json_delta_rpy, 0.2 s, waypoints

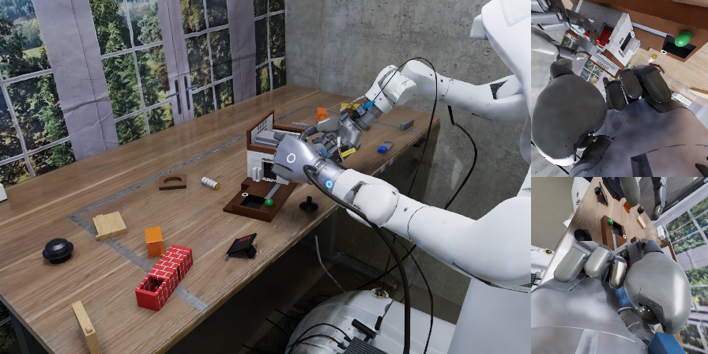R 425 42 123, 30 95 2, 1 -3 100, 18, tips -66 -146 227, -64 -174 227, -38 -144 129, -10 -143 128, 2 -156 117. L 401 90 154, 45 -81 -37, 88 48 0, 67, tips -74 125 224, -73 205 224, -30 148 125, -9 148 127, 6 160 114. Camera -58 863 550, 51 -71 -48, -81 -58 0

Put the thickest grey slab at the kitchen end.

{"right": {"position": {"x": 0.3, "y": 1.5, "z": -8.0}, "rotation": {"roll": 0.0, "pitch": 0.2, "yaw": 0.1}, "grip": 0.00}, "left": {"rotation": {"roll": 0.0, "pitch": -0.1, "yaw": 0.0}, "grip": 0.74, "thumb": {"thumb_x": 0.2, "thumb_y": 0.5, "thumb_z": 0.0}, "index": {"index_x": 0.3, "index_y": -0.6, "index_z": 0.0}}}
